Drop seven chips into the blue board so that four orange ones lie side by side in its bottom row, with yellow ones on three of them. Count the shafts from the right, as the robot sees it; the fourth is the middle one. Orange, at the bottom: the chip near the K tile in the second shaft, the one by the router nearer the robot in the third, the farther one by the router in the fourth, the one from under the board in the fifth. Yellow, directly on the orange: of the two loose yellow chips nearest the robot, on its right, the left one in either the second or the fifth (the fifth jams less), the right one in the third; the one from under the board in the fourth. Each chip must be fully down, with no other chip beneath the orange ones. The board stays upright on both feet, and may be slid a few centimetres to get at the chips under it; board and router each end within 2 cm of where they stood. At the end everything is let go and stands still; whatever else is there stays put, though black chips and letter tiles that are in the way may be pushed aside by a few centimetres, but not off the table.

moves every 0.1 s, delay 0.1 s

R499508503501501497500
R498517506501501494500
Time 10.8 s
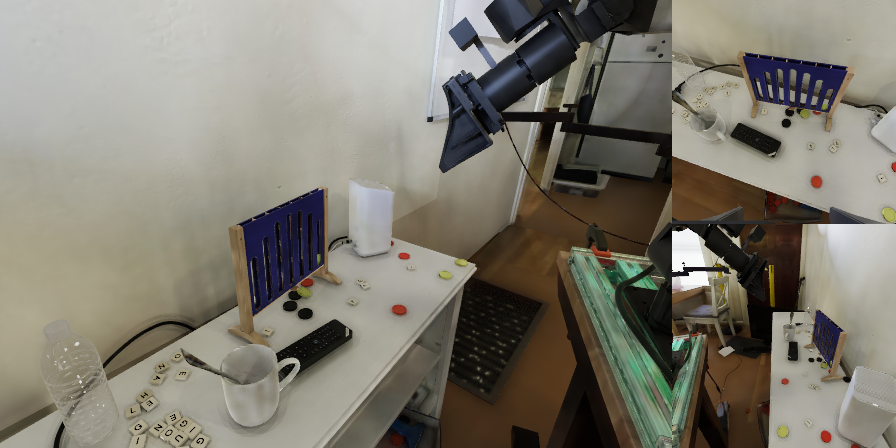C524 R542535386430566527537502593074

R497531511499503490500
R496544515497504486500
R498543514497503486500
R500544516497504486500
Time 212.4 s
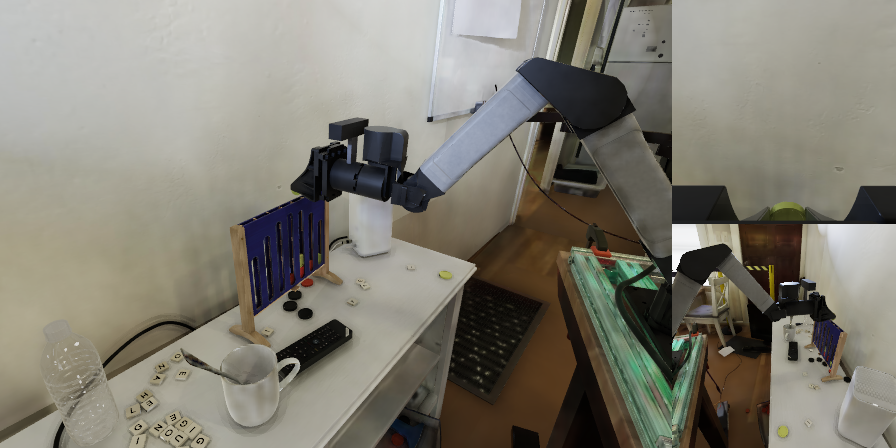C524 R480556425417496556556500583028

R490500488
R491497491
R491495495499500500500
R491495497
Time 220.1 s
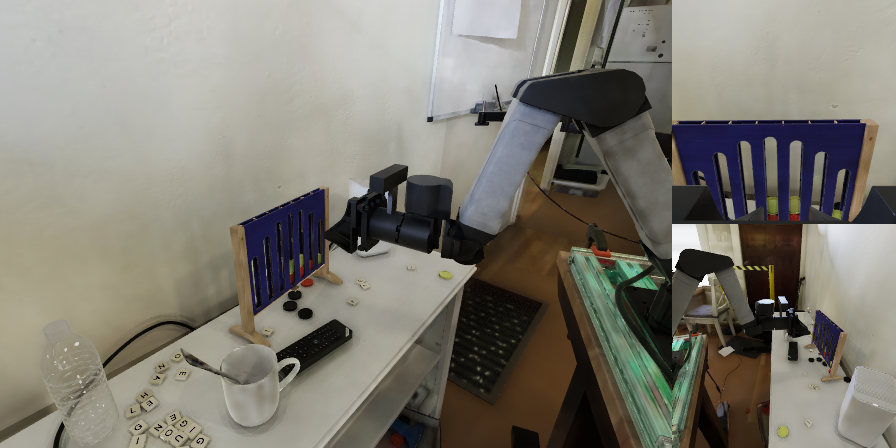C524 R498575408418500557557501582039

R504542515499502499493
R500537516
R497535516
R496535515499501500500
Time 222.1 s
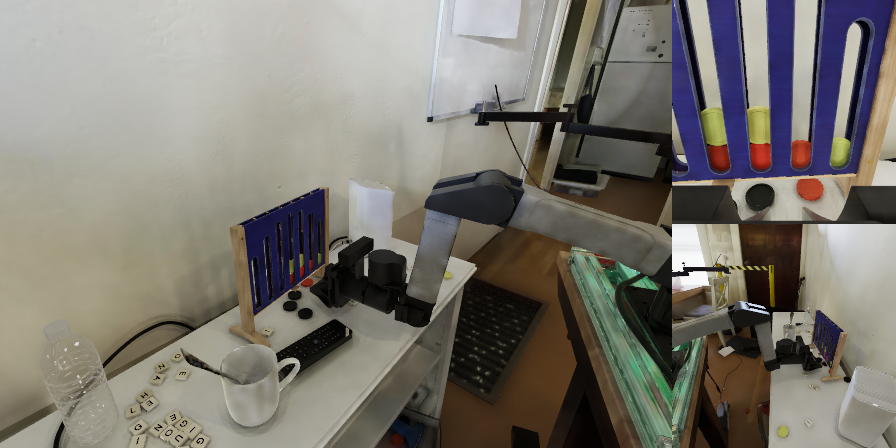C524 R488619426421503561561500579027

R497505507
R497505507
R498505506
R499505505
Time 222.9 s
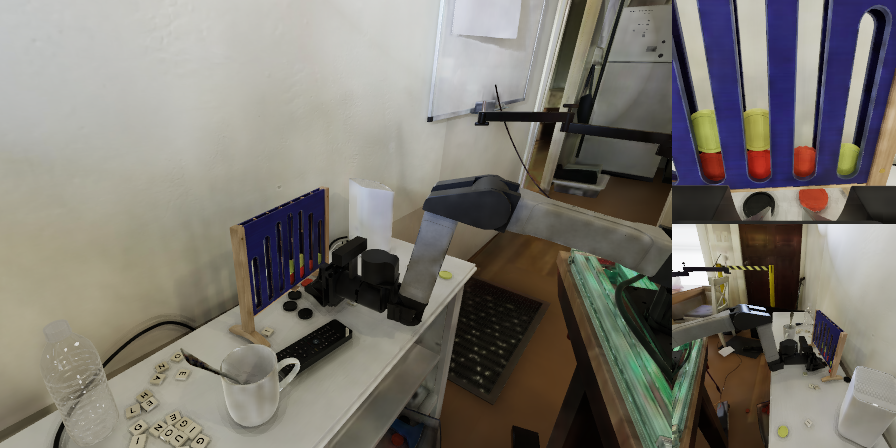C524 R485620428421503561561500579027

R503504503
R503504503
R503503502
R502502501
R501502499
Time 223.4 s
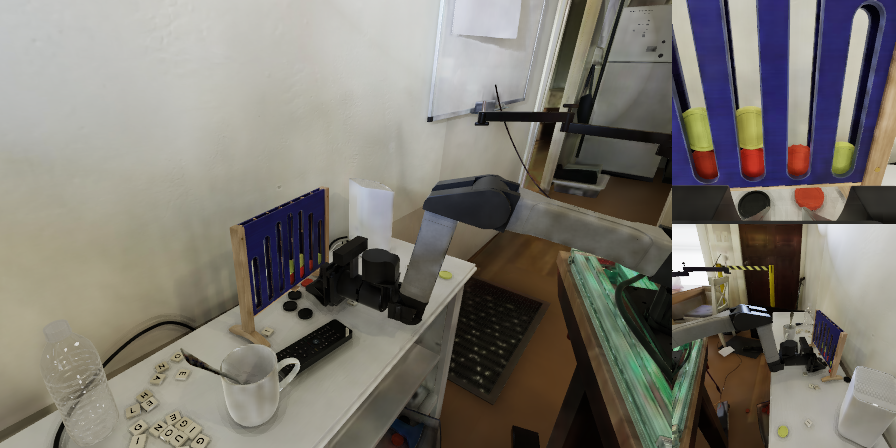C524 R485620429421503561561500579027

R501502498
R501502499
R501502499
R501502499
R501502499
R501502499
R501502499
R501502499
R501501499
R501501499
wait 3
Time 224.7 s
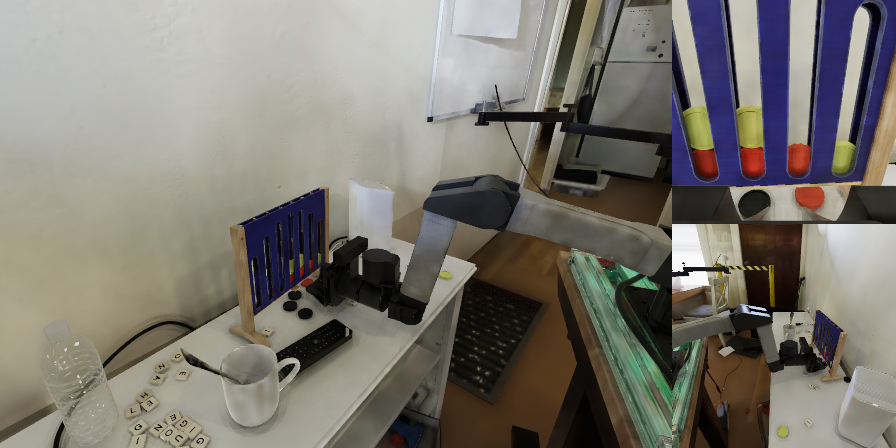C524 R485620429420504560560500580027

hold
hold
hold
R499500501500501500474
R498501502500501500474
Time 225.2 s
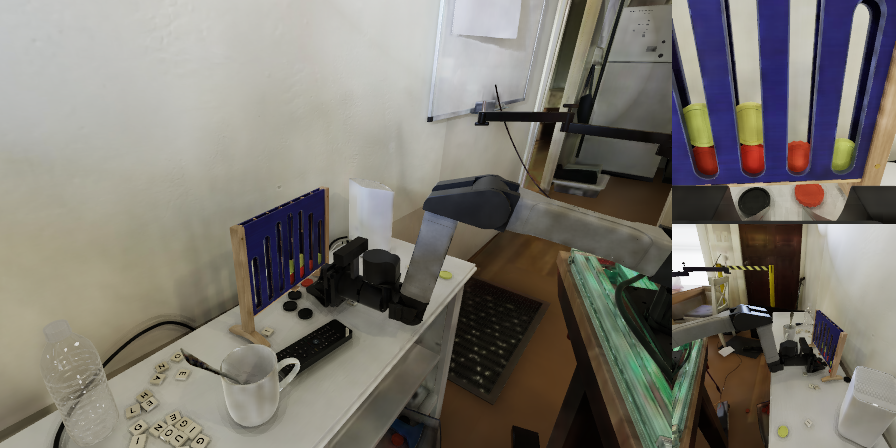C524 R486621429420504560560500580027

R495500504500501500488
R493499505
R490497507
R489493509501500503500
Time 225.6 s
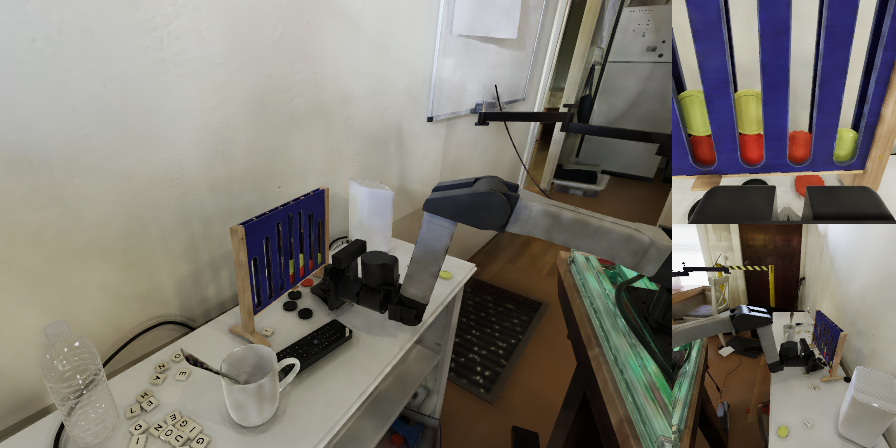C524 R486623429420507560560499580000

R489492510501500503500
R489491510501501503500
R490491511501501503500
R491492510501501504500
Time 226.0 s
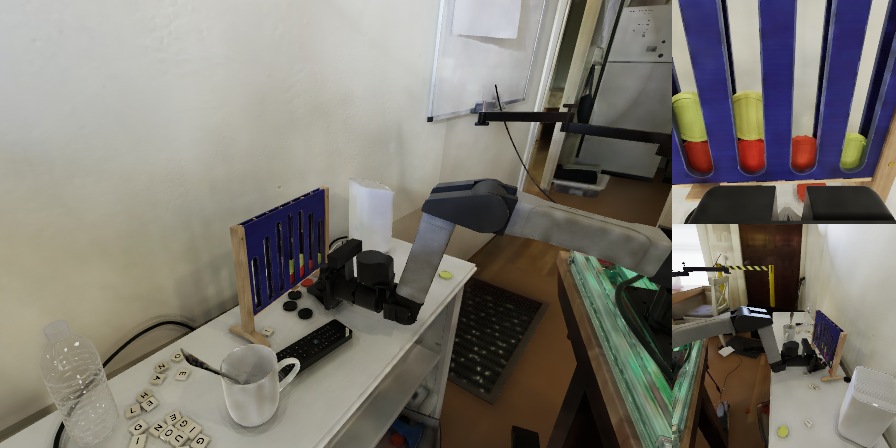C524 R483623430420507560560499580000

R493492510501501503500
R494493509501501503500
R495492509501501503500
R495492508501501503500
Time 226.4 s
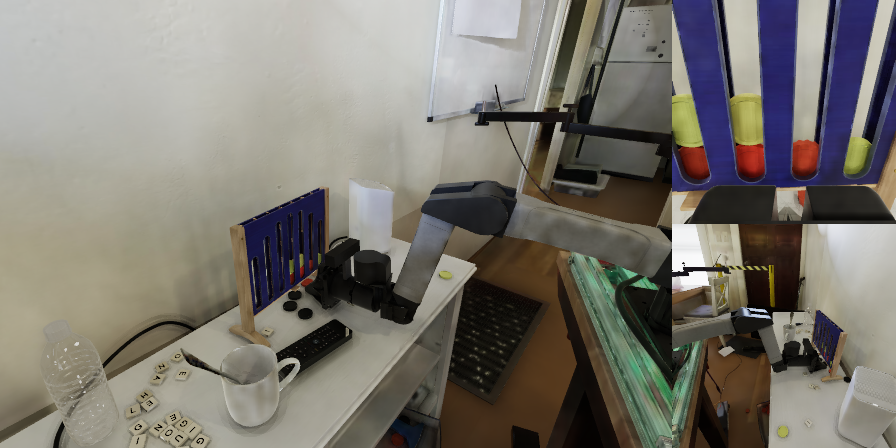C524 R482623430421507560560499580000

R496492508501501503500
R496492508501501503500
R496492508501501503500
R497493506
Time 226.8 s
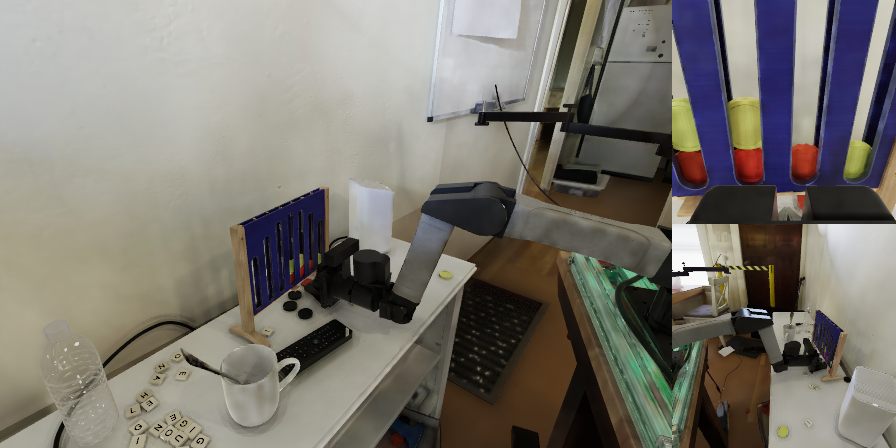C524 R482623431421506561561500579000

R498496503
R499498501
hold
hold
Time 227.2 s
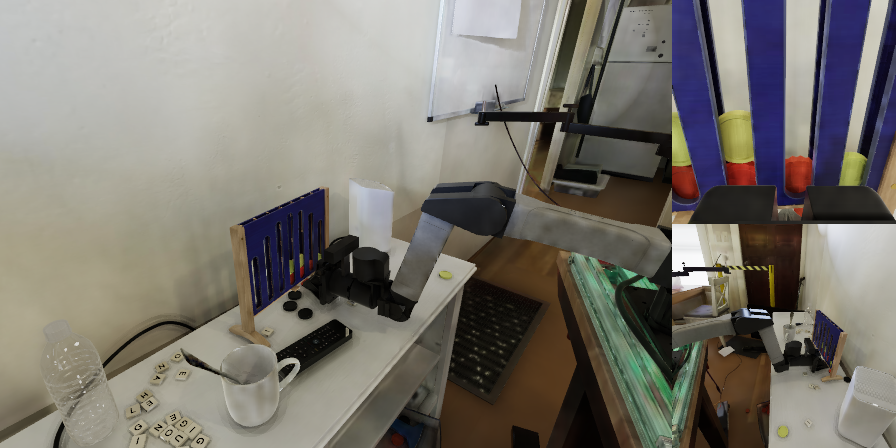C524 R481622433421505561561500579000

R501500502
R502500504
R503500506500501500500
R504499508
R505499509500502500500
R505499509
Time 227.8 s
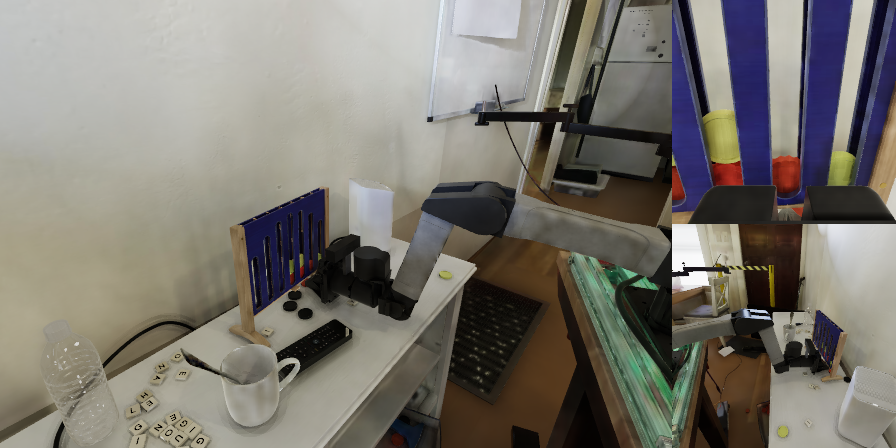C524 R482622434422505562562500578000

R504499508
R503499507
R502499504500501500500
hold
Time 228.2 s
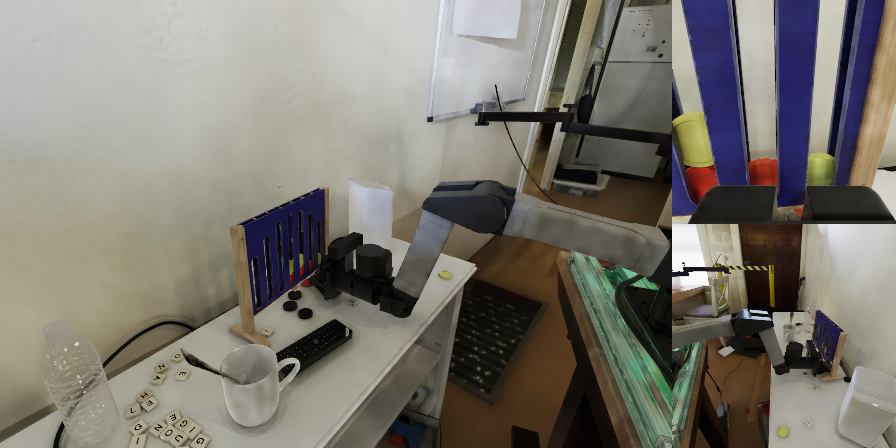C524 R484622438423505564564500577000

R500501499
R500503499
R501504498
R502506498499500499500
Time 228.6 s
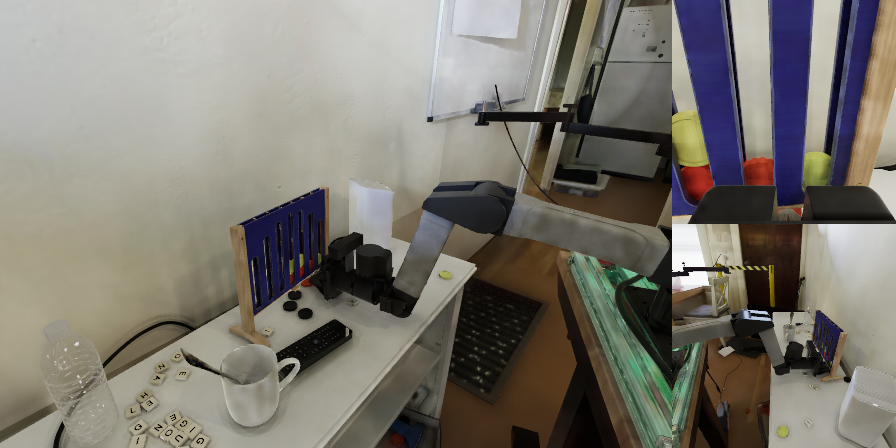C524 R484622438423505564564500577000

R502506498
R503508497
R502508497
R502508497
R503508497
R503508497
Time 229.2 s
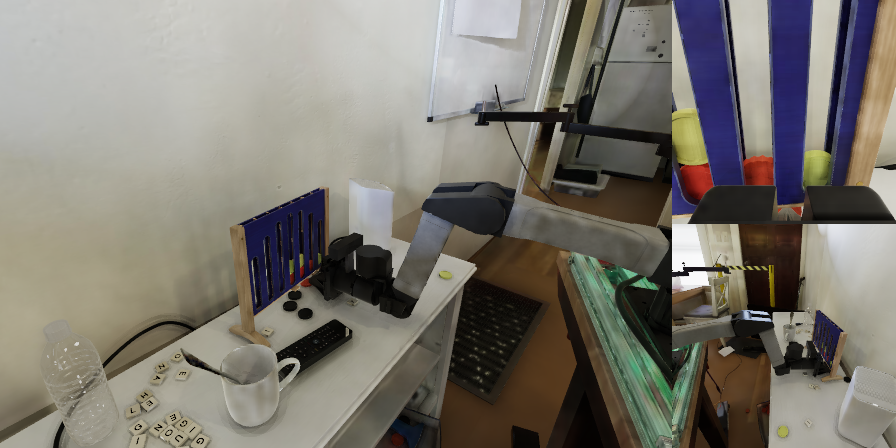C524 R484622438423504564564501577000

R503508497
R503507497
R503507497
R503507497
R503507497
R502507497
R502507498
R502506498
R502506498
R502506498
R503506498
R503506498
R503506498
R503506499
R503507496499499498500
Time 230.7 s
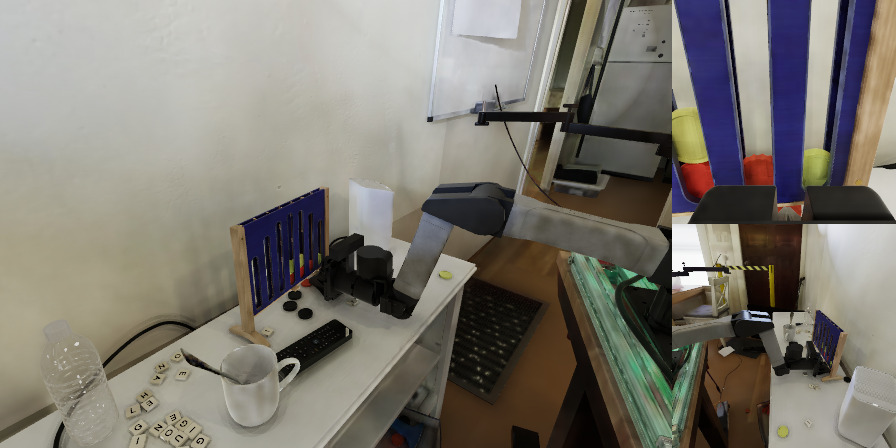C524 R484622438423504564564501577000

R504508494499499497500
R510508489496500495500
R515508485494500492500
R516506476491500488500
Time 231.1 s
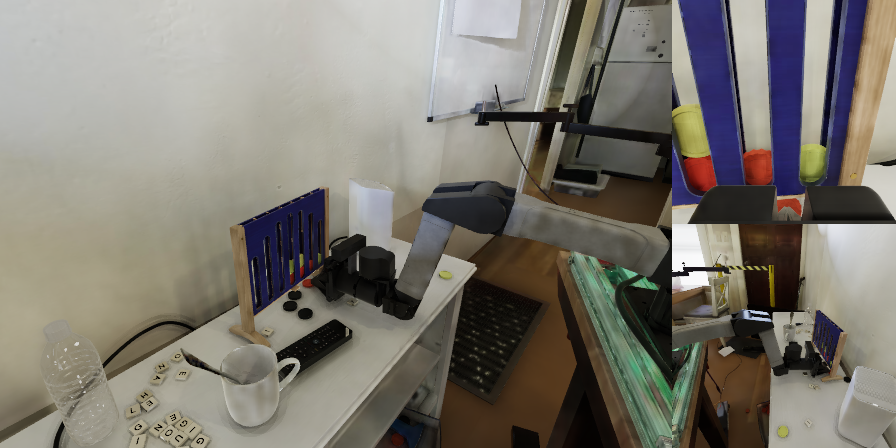C524 R486622437423505564564501577000

R514506468489499486500
R511506465488500485500
R509506466488499486500
R507506472488499486500
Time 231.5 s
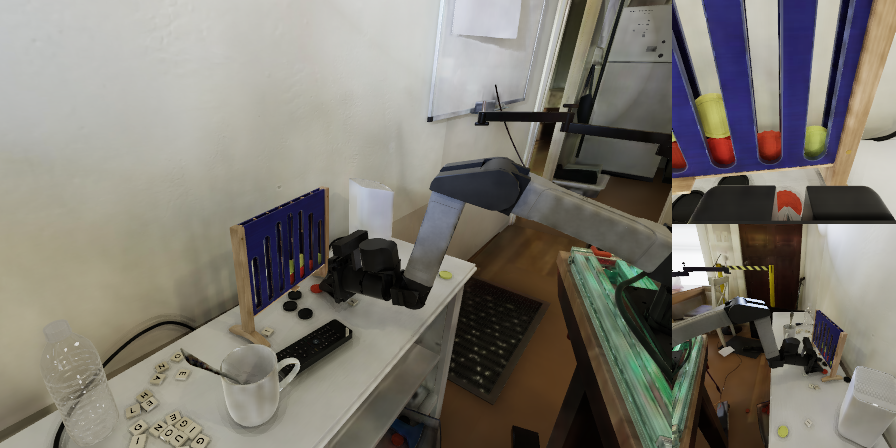C524 R491622430426522564565500576000

R505506476488498486500
R501500482492498492500
R497494485496498497500
R493486489499497500500
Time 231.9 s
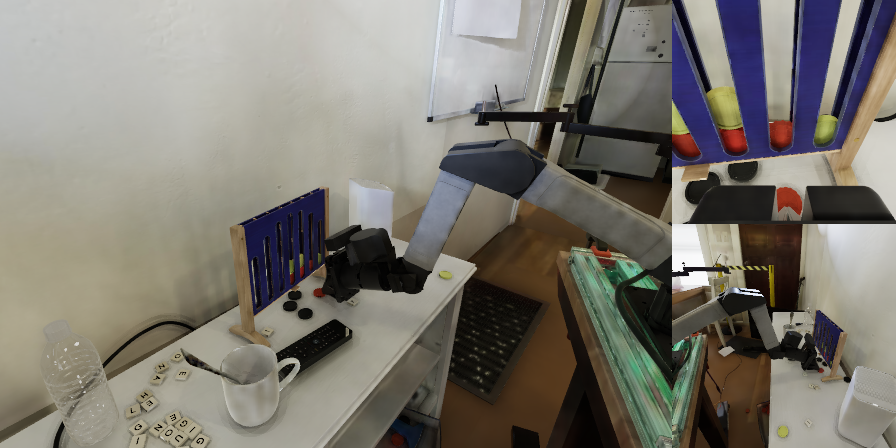C524 R493622427430536562566500575000

R490478491500497501500
R487468493502497503500
R483459495503497505500
R481454497504497507500
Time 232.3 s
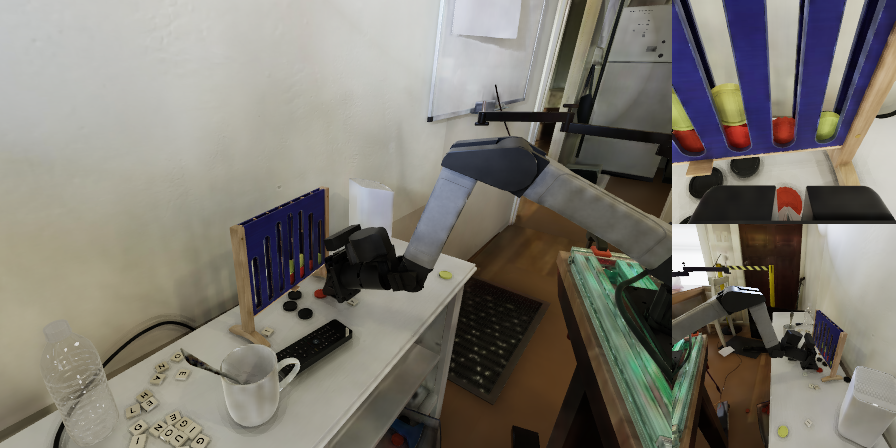C524 R493622425431538561566499575000

R479447499505497508500
R481448500503496506514
R484449500501494504506
R487450499499491502508
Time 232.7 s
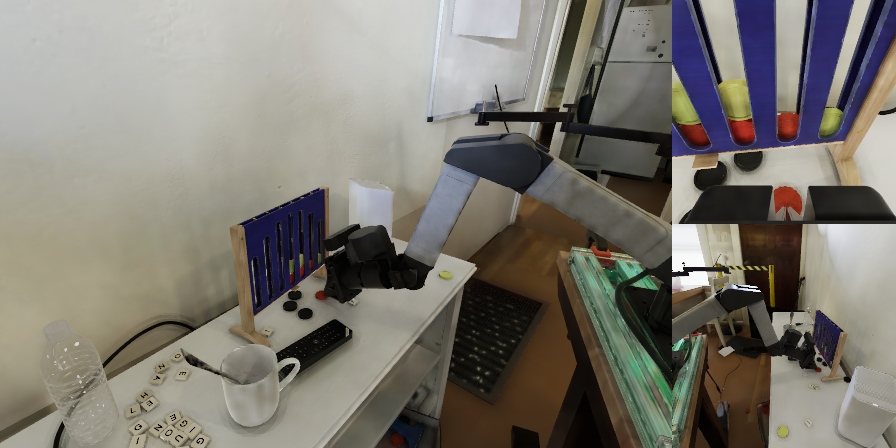C524 R494622424432542560565498576006

R489451500498489501500
R490451501498488501511
R490451506498489502500
R488450508500490503500
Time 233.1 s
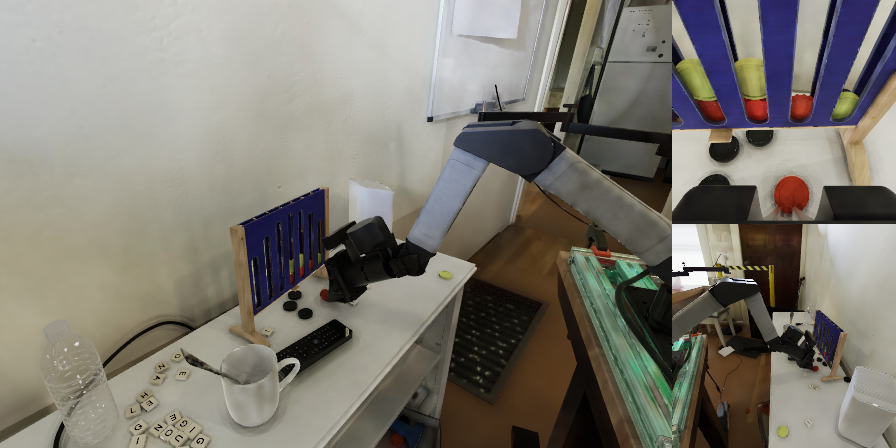C524 R497623420432553551559498581010

R482445509502492506500
R482445509503492506500
R482446510502492506500
R481446511503493507500
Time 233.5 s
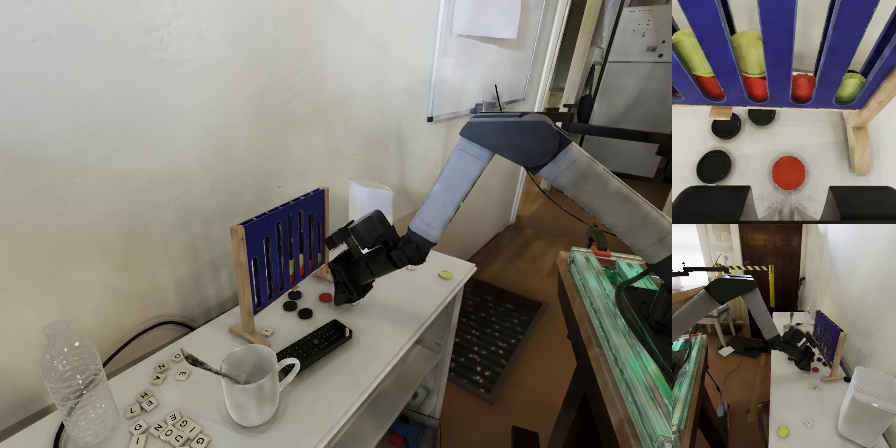C524 R501624418435564541553500585014

R479446513504494508505
R477446514505495509505
R475446515506496510500
R474446517506497511500
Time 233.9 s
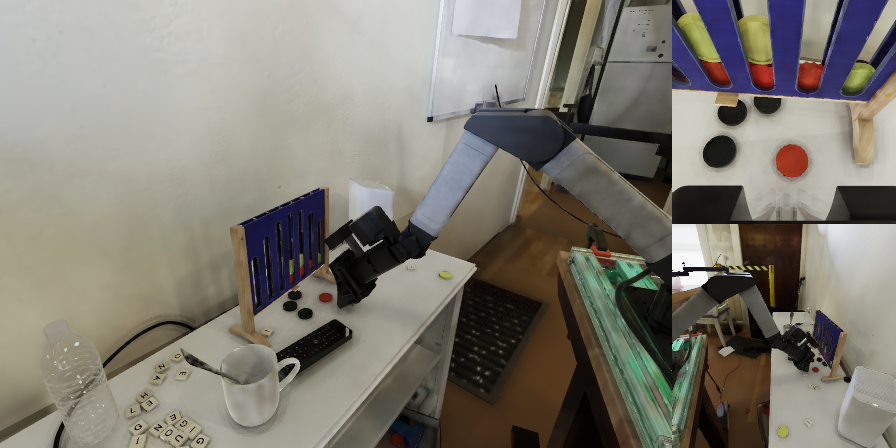C524 R503624417436568536549501587018

R474446517506498511500
R474446517506499511500
R474445518507499511500
R474447517507499512500
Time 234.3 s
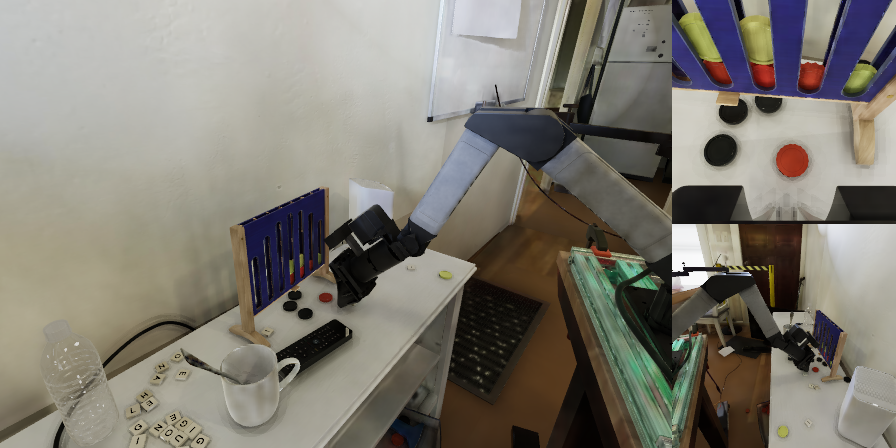C524 R503623417436568535548501588018

R478455514506499510500
R486471508504499507500
R494489502502500503500
R501502499
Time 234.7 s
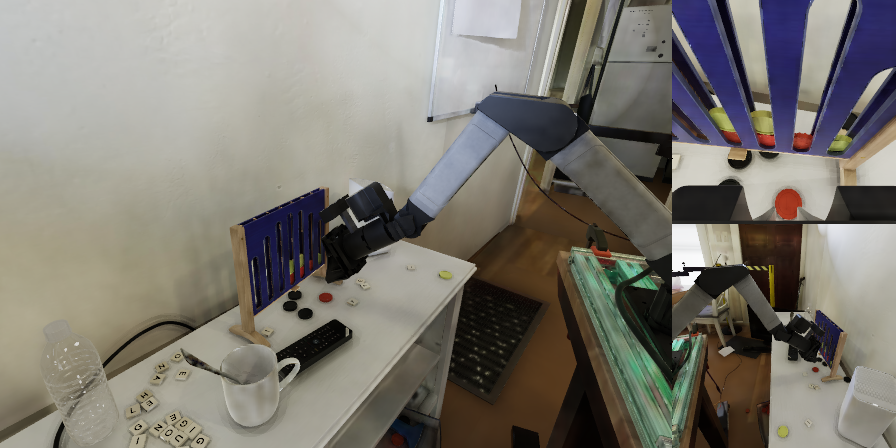C524 R496610421429559538547500588018

R503505498
R503505499
R503505498
R503505498
R503505498
R503505498
R503505498
R503505498
R502505498
R502504498
R501504498
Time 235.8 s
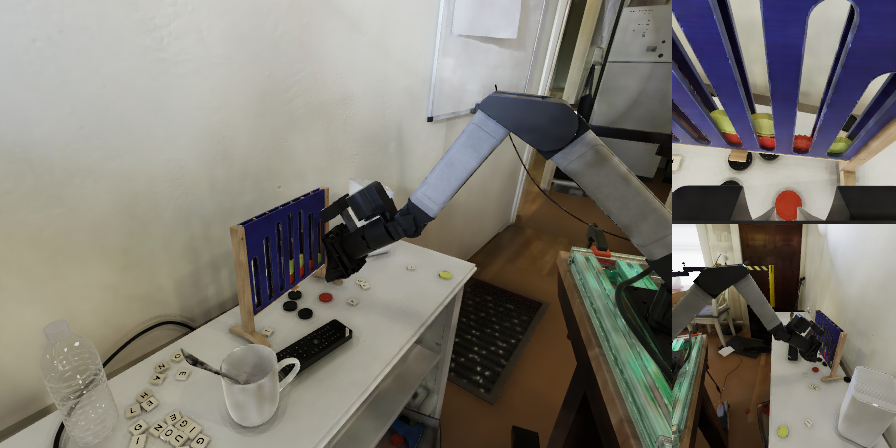C524 R496610421429559538547500588018

R501504499
R501503500
R501502500
R501502499
R498502501499500499482
R496502504499500499482
